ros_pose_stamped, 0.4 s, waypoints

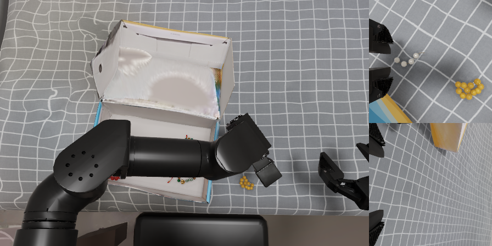R 372 -345 188, 79 19 -59, 25 -97 2, 82. L 411 -105 51, 14 -1 -99, -56 82 -9, 22. Camera 292 9 856, 20 5 -98, 1 -100 -5
right_pose: {position: {x: 0.3723, y: -0.3446, z: 0.1884}, orientation: {x: -0.883, y: -0.115, z: -0.452, w: 0.049}}
right_gripper: {position: 0.0824}
left_pose: {position: {x: 0.4110, y: -0.1049, z: 0.0514}, orientation: {x: -0.296, y: 0.953, z: -0.027, w: 0.063}}
left_gripper: {position: 0.0221}

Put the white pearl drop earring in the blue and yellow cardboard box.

left_pose: {position: {x: 0.4170, y: -0.1052, z: 0.0134}, orientation: {x: -0.300, y: 0.952, z: -0.027, w: 0.062}}
left_gripper: {position: 0.0231}
